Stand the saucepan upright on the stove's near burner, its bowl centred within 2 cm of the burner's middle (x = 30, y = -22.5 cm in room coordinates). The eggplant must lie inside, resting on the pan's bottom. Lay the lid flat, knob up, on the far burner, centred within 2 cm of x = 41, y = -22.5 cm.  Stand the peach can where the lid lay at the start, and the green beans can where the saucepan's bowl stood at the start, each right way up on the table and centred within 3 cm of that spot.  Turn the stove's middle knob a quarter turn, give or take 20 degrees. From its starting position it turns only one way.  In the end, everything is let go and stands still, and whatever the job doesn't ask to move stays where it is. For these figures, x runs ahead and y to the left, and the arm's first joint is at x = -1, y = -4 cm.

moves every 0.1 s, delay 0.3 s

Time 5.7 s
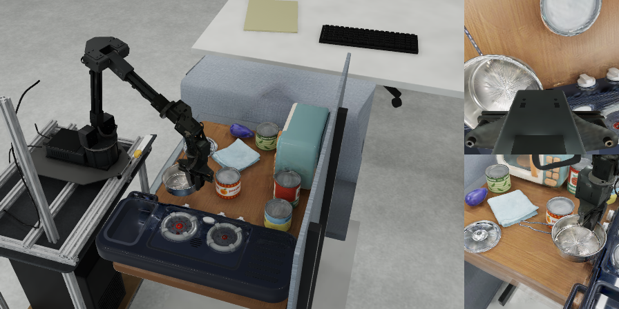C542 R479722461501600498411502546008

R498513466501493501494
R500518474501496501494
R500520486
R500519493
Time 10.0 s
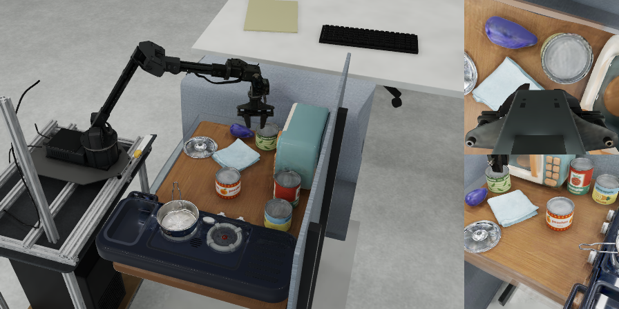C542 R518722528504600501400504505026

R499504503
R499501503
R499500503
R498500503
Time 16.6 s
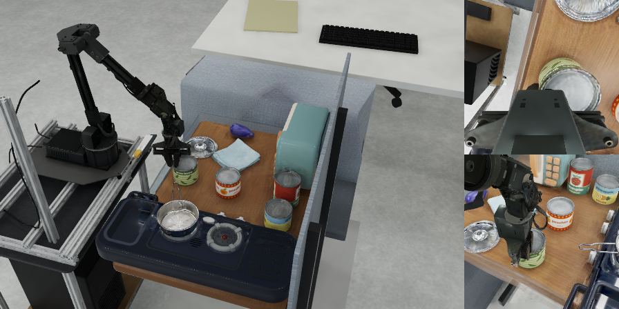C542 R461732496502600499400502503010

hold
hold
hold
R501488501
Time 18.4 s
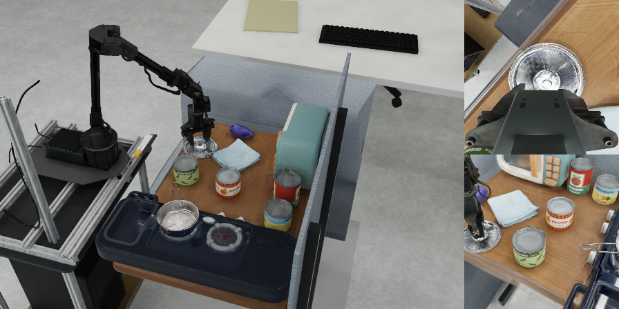C542 R476738527499600500410499456036

R502499502
R502499502
R502499502
R501499502
R501499501
hold
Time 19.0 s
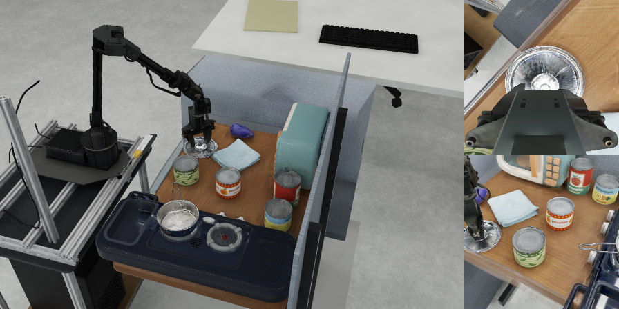C542 R477738527499600500411499455036

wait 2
R499507499
R500514499
R497516498
R497514498
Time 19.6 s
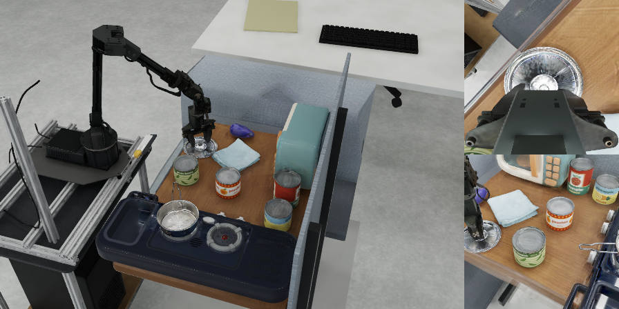C542 R478738528501600501411502454036

R497509499
R497504499
R497502499
R496503499
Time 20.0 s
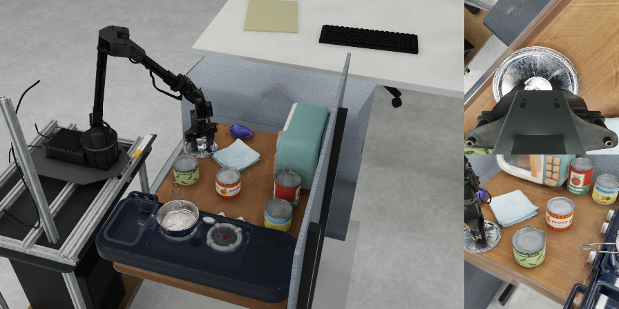C542 R479742528503600501411503454036

R497502498
R497502499
R497502499
R498502499
R498501499
hold
R498501499
hold
R499499499500500501492
R499496500500500500492
R500496500500500500467
R501497501500500500471
R502498501500500500486
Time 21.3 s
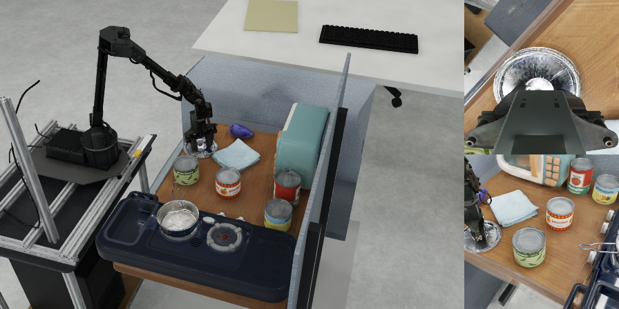C542 R478743528502600501411502454029

R503497501500500499489
R503497501500500499489
R502498501500501500489
R503491501
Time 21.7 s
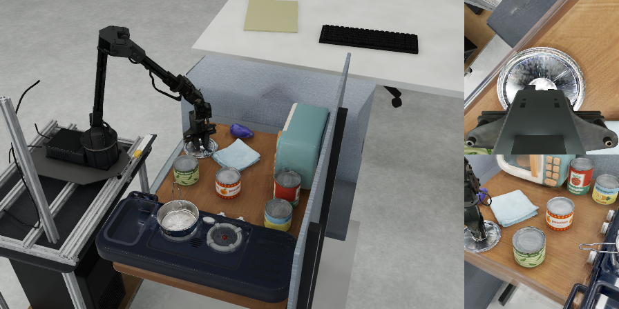C542 R478743528502600500411502454012

R504484501
R502482500
R502482501
R501488501
R501494501
R501496501
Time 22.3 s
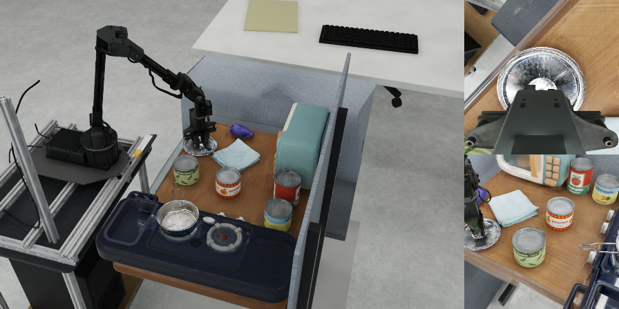C542 R477739527499600499412499453012

R500496501
R501496501
R500497501
R501497501
R501498501
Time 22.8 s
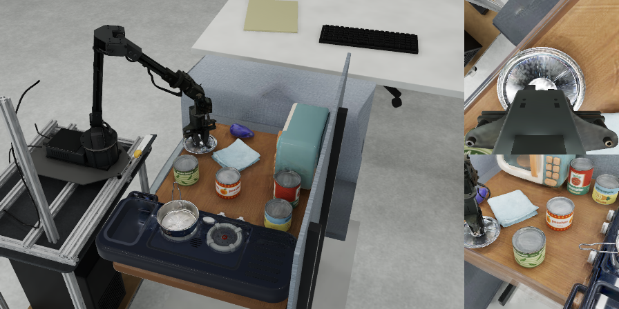C542 R477738527499600499412499453012

hold
hold
hold
R503489496
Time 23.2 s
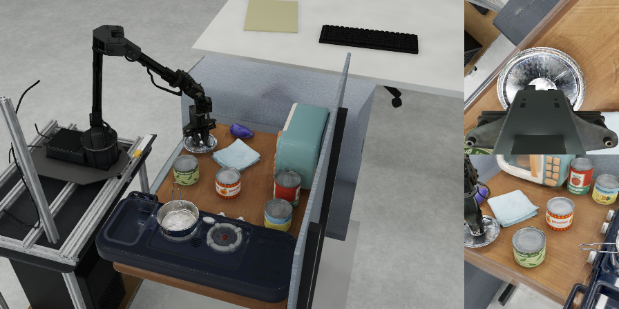C542 R477738527499600499412499453012

R506478493
R511470474
R515465456
R518475436500504498490
R518487426500505498490
R514494420500506499490
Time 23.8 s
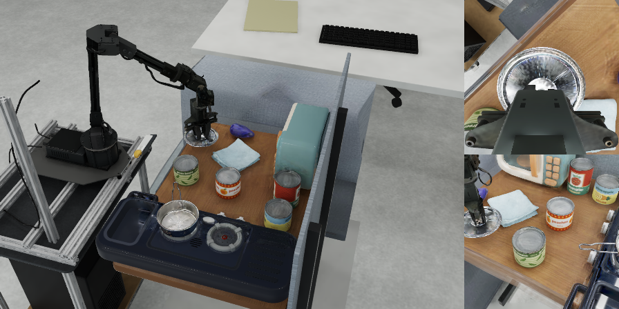C542 R480727521498600499414498449012

R513496420501506500490
R512500419501506501490
R512500418500506501490
R511501418501506501490
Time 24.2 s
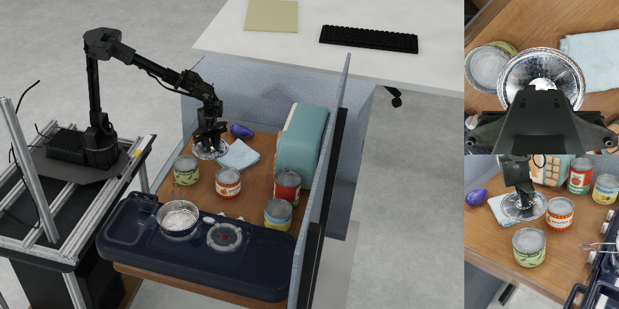C542 R488720494502600498415501448012

R510502419501505501490
R508505423501505501490
R506508427501504501490
R502515438501504501490
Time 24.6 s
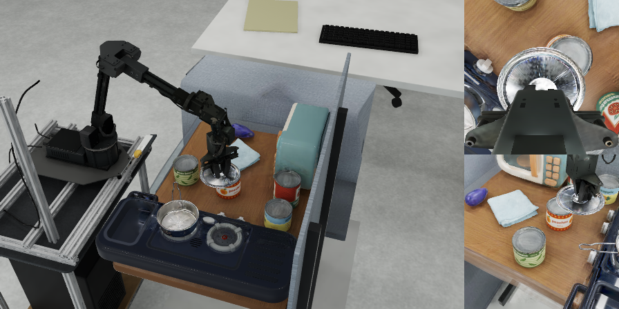C542 R495718465502600498414501449012

R500521446501503501490
R495527461502502502490
R493531471502502501490
R493527484
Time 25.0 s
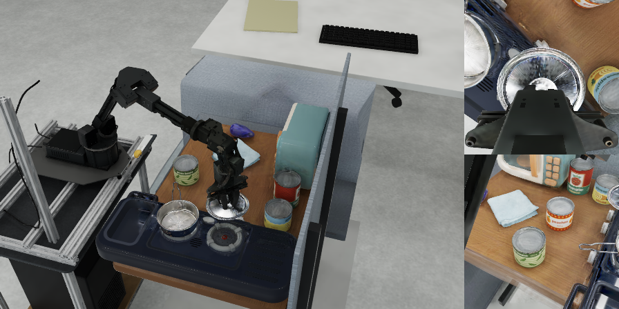C542 R498719442501600497413500451012

R492523492
R495513496
R497507498
R498504497
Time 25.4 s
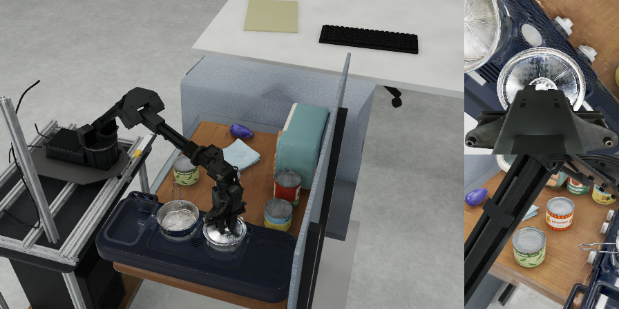C542 R496729435500600499412499452012

R498505497
R498505497
R499503498
R499502498
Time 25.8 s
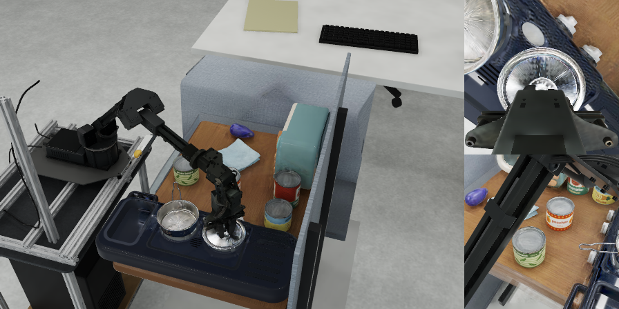C542 R496730435500600499412499452012

hold
hold
hold
hold
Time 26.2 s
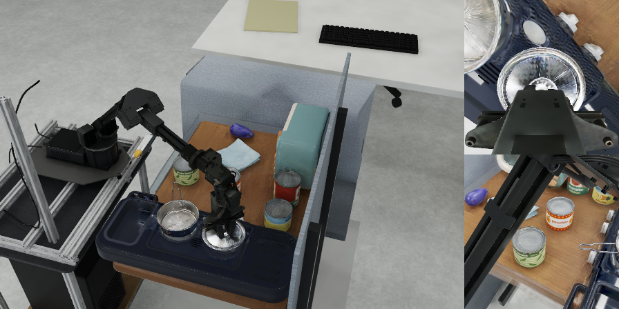C542 R496730434500600499412500453012

hold
R500500500500500500517
R501500501500500500517
R501499500500500500513
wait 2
